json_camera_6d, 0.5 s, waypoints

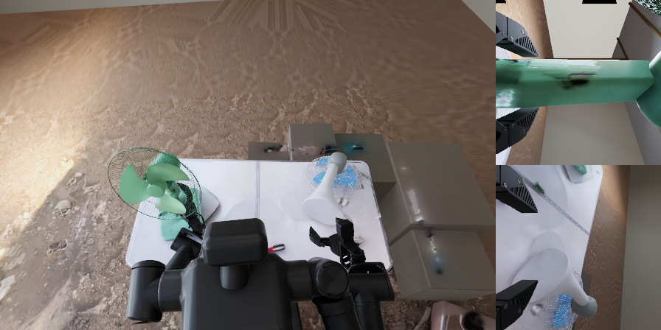R 300 234 1148, -26 -32 91, 94 -28 18, 108. L -372 116 1340, -68 -65 33, 73 -57 37, 86. Camera 1304, -2 -56 -83
{"right": {"position": [0.300, 0.234, 1.148], "rotation": [-0.197, -0.907, -0.372, 0.944, -0.278, 0.177], "gripper": 0.108}, "left": {"position": [-0.372, 0.116, 1.340], "rotation": [0.053, -0.499, -0.865, 0.731, -0.571, 0.374], "gripper": 0.086}}

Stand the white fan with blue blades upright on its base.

{"right": {"position": [0.300, 0.234, 1.148], "rotation": [-0.197, -0.907, -0.372, 0.944, -0.278, 0.177], "gripper": 0.108}, "left": {"position": [-0.364, 0.118, 1.336], "rotation": [0.046, -0.500, -0.865, 0.729, -0.575, 0.371], "gripper": 0.108}}
